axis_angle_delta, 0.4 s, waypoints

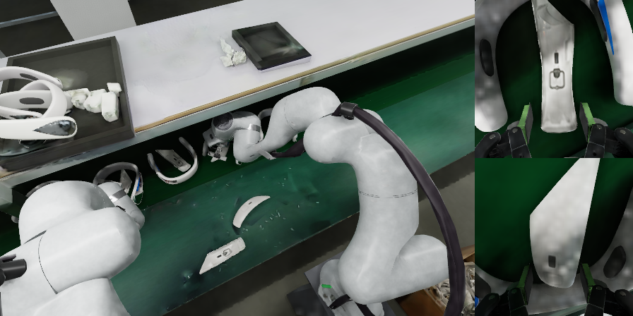R 730 -161 12, 39 -16 -91, 65 75 14, 64. L 625 381 10, 51 -8 -86, -50 -84 -22, 63. Camera 84 86 952, 48 -23 -85, -43 -90 0

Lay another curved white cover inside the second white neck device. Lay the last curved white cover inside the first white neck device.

right position: -0.4 0.2 2.4; rotation: -0.64 -0.77 -0.02 8.6; gripper: 6.5
left position: -0.9 -0.3 2.4; rotation: 0.04 0.44 -0.89 0.6; gripper: 6.4
